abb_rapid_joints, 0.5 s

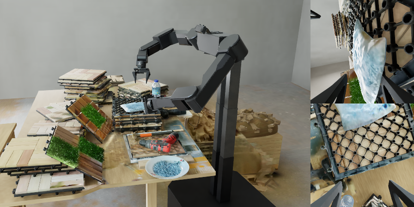R joints -48 80 67 -96 -63 43 40, 342 -378 250, 19 38 -91, 89 -46 0, 72. L joints 52 -20 -92 83 -37 -4 8, 405 -113 173, 19 -90 -38, -10 37 -92, 51. Camera 984 1687 878, -32 -88 -34, -94 34 0
T_ROB_R: MoveAbsJ [-47.7,80.0,67.4,-96.0,-63.1,43.2,39.6], vmax, fine, tool0;
T_ROB_R: g_MoveTo 72.3;
T_ROB_L: MoveAbsJ [51.9,-19.6,-92.2,82.8,-37.4,-4.3,7.8], vmax, fine, tool0;
T_ROB_L: g_MoveTo 50.8;

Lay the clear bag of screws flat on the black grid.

T_ROB_R: g_MoveTo 72.4;
T_ROB_L: MoveAbsJ [52.2,-21.7,-92.5,83.8,-37.6,-3.8,8.3], vmax, fine, tool0;
T_ROB_L: g_MoveTo 50.3;
